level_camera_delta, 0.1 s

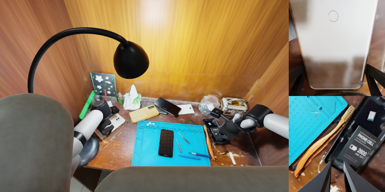R 378 641 357, -16 97 18, 77 1 63, 18. L -221 690 413, 0 100 0, 72 0 -70, 86. Base. Camera 705, 0 72 70, 100 0 0

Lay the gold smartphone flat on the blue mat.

R500500500500500500501 L508484493499506500459 B500500500
